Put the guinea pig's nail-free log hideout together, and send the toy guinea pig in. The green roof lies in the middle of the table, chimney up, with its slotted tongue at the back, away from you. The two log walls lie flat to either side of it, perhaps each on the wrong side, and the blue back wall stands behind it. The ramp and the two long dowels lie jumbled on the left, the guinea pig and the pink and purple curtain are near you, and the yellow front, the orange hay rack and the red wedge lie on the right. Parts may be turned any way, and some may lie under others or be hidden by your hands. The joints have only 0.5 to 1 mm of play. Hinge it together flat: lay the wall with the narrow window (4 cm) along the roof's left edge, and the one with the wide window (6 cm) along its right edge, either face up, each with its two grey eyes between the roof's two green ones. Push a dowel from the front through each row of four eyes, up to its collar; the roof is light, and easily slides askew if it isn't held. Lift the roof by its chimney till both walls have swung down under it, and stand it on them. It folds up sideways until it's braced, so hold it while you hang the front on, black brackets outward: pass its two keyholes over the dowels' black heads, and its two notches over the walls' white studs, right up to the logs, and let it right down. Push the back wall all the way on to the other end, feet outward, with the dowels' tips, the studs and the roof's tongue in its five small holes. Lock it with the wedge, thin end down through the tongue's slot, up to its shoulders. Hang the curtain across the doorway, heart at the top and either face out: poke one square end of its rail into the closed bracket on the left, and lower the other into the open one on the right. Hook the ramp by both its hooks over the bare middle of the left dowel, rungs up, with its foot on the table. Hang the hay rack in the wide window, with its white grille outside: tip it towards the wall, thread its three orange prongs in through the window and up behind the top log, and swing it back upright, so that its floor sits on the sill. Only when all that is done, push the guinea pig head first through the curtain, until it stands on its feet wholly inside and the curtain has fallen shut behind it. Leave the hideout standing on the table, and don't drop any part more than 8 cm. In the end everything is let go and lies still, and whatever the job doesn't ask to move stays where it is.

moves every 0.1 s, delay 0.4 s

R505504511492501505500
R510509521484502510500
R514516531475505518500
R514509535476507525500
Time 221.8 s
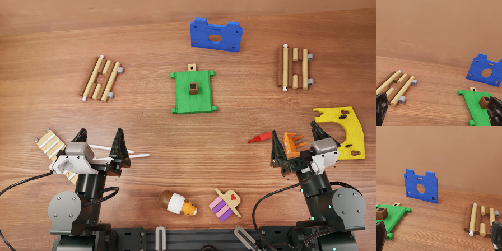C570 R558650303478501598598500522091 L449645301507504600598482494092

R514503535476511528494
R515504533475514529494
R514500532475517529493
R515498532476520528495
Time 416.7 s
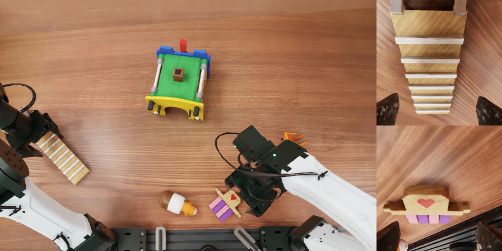C570 R530688266470591472567499425068 L399685303524595481569497572072

R497497504
R497497503
R498497503
R498497503
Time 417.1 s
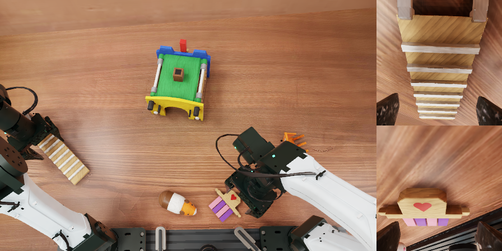C570 R530689266469591471566498425068 L398688302524594477569500573072

R498497503
R498497502
R498498502
R498498502
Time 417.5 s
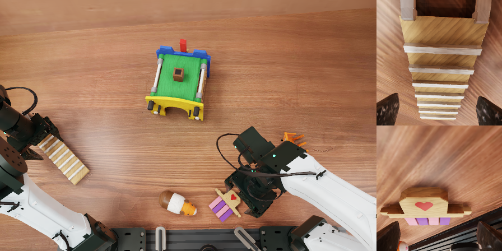C570 R530688266468590471565498424068 L398688302524594477569500573072

R498498502
R499498502
R499498502
R499498502
R499499502
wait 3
R499502500
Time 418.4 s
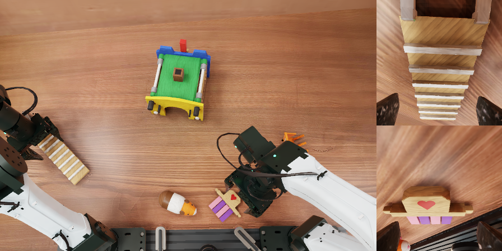C570 R529688266467590472564499424068 L398688302524594477569500573072

R498504499500498500500
R497509500
R498513500499499498500
R500515498498499497500
R501515496498499497500
R502515495498499497500
R504516493497500497500
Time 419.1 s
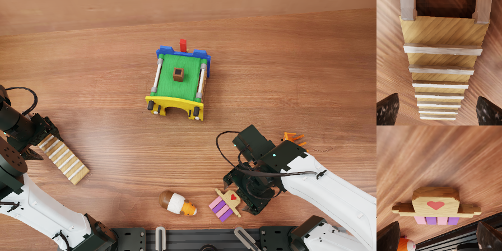C570 R528689268466590474564502424068 L398688302524594477569500573072

R505517491496500496500
R506517489495500495500
R507515488495500495500
R508512487496499496500
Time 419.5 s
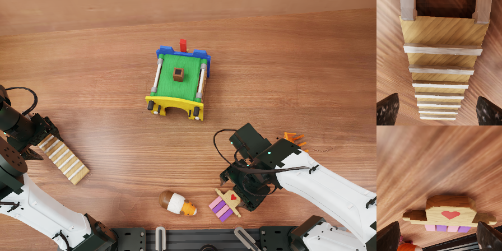C570 R526690271465590475565504424068 L398688302524594477569500573072

R508512487496499496500
R508512487496499496500
R508512487496499496500
R508511487496499496500
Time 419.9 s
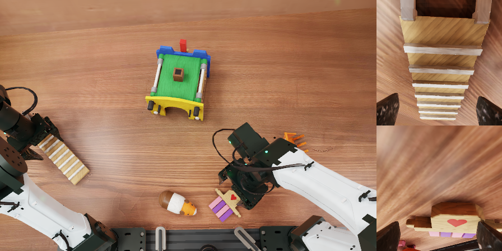C570 R525692272465590476564504423068 L398688302524594477569500573072

R508511487496499496500
R508511487496499496500
R508511488496499496500
R508511488496499496500
R508511487496499496500
R508511487496499496500
R508511488496499496500
R505507493497499497500
R502503498498500498500
R498498502
R495493507499500500500
R493488511501500501500
R492483512502500502500
R496484504
R499484499501499500500
R503486494500499499500
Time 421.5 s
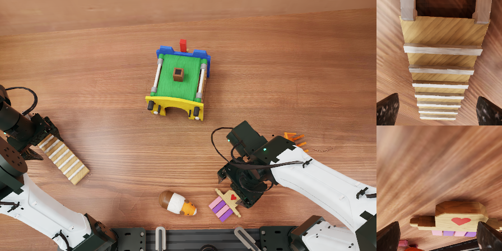C570 R525691273465590476564504423068 L398688302524594477569500573072

R503487494500499499500
R502491496
R502495496500499499500
R502498496
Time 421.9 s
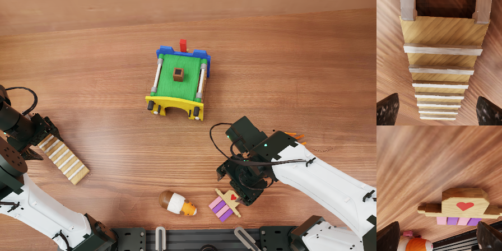C570 R524687273465590475564503423068 L398688302524594477569500573072

R503499494
R505501493500499499500
R506503490499500498500
R507505489498500497500
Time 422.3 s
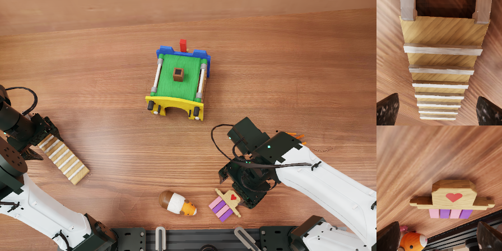C570 R525686271466590474564502423068 L398688302524594477569500573072

R507505490498500497500
R506504492498500498500
R506504493
R505504493
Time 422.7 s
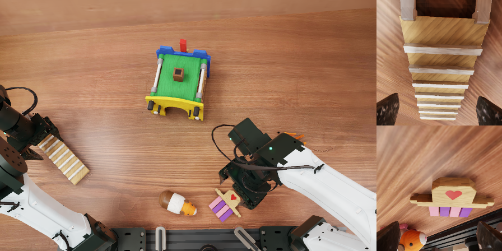C570 R525685271466590474564503424068 L398688302524594477569500573072

R505503493
R505503493
R504502495
R502502497
R502501498
